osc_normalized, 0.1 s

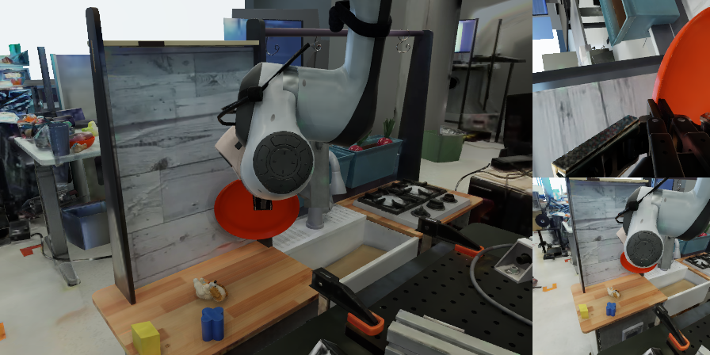R 641 32 208, 80 -48 -36, -30 20 -93, 6. Camera 47 459 454, 76 -57 -32, -60 -80 0

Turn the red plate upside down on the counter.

[0.000, 0.000, 0.000, 0.000, 0.000, 0.000, 1.00]
